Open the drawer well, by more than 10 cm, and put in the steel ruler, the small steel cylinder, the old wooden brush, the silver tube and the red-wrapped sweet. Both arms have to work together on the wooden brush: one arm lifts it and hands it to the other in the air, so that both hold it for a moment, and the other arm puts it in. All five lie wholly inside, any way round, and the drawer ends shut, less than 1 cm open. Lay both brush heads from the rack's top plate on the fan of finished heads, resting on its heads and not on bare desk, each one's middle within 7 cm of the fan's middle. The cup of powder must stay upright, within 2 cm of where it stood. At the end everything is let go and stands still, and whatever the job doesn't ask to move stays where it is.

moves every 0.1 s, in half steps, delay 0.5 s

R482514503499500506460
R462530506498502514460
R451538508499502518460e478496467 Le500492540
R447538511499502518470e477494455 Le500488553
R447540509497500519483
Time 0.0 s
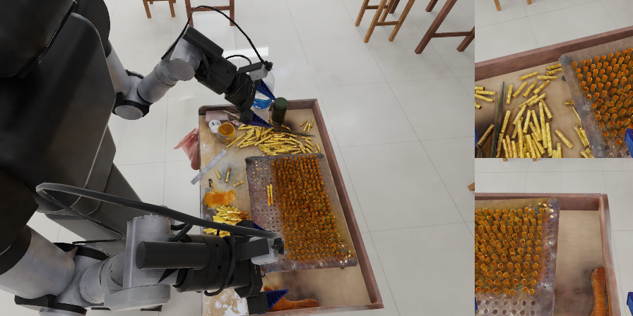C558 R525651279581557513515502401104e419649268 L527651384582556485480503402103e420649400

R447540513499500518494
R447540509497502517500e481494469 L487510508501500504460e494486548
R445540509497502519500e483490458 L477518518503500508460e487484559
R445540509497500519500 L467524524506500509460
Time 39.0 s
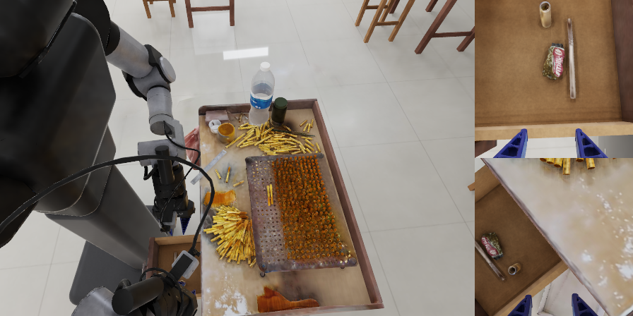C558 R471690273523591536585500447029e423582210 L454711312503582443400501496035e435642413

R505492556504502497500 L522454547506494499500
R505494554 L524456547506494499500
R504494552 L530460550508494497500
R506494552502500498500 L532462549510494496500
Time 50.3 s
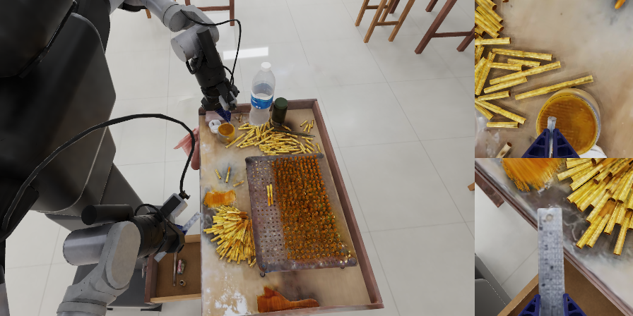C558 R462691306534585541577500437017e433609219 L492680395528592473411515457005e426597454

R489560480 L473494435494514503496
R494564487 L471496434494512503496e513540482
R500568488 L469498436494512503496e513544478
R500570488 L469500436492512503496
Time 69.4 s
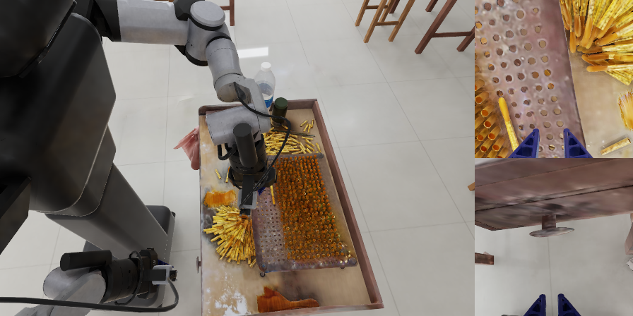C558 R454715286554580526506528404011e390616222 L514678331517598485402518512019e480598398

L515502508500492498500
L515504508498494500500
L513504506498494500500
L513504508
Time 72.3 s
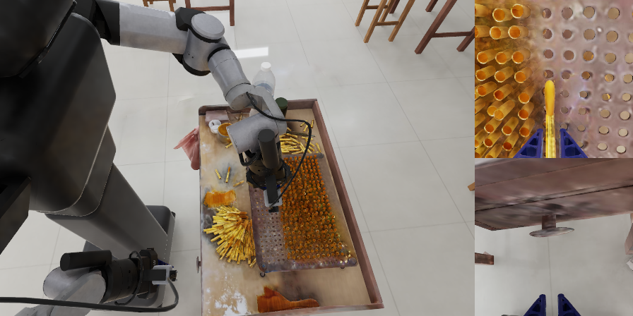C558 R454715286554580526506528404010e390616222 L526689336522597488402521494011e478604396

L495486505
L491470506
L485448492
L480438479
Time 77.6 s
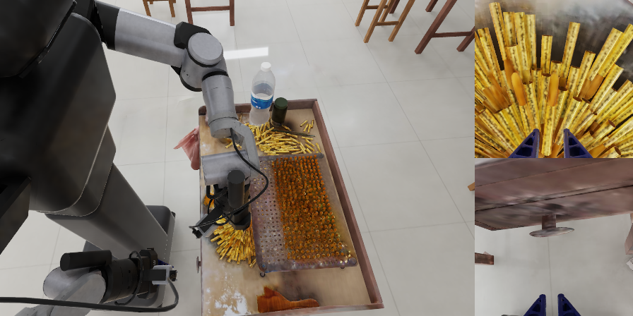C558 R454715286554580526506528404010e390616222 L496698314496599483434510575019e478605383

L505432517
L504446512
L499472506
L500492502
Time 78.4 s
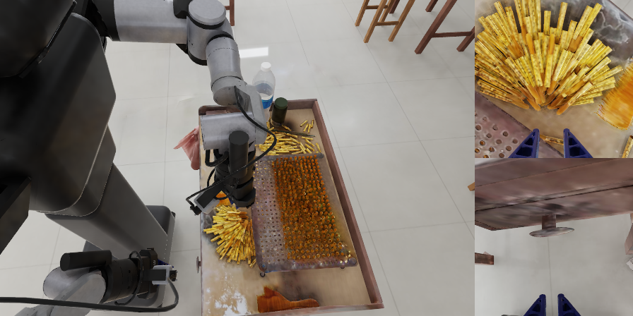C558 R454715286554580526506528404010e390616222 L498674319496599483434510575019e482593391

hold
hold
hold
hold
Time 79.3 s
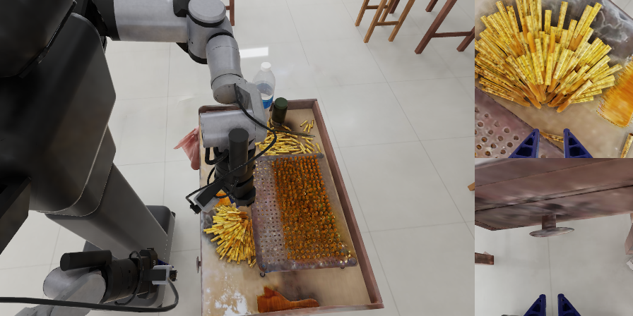C558 R454715286554580526506528404010e390616222 L498673320496598483434510575019e482592392

done
